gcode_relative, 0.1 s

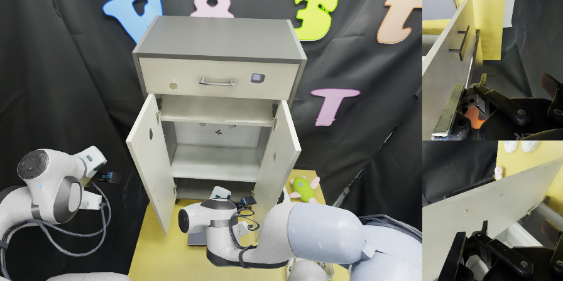R 346 -178 504, 48 -65 -59, -9 63 -77, 88. L 347 360 653, 48 0 -88, 0 100 0, 87. Camera -111 -54 1354, 69 4 -72, 6 -100 0

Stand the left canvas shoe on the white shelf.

T1 G91 G1 X-2.7 Y-4.3 Z3.7 A0.7 B0.3 C-0.8 S87.8
